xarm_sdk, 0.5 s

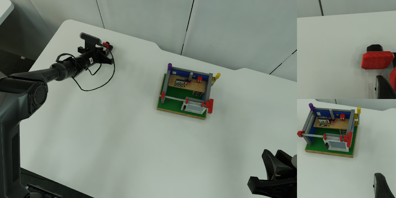R 285 -228 333, 73 24 -65, 27 -96 -5, 22. L 621 359 29, 83 -9 -55, -11 -99 0, 25. Camera 164 -1 733, 38 13 -92, 31 -95 0
right.set_servo_cartesian([285.4, -227.8, 333.3, -175.8, -49.7, 12.5])
right.set_gripper_position(184)
left.set_servo_cartesian([621.0, 359.3, 28.8, 180.0, -56.5, -6.1])
left.set_gripper_position(212)

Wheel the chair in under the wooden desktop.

right.set_servo_cartesian([285.4, -227.7, 333.3, -175.8, -49.7, 12.6])
right.set_gripper_position(187)
left.set_servo_cartesian([620.0, 357.2, 26.4, 180.6, -55.6, -6.7])
left.set_gripper_position(220)
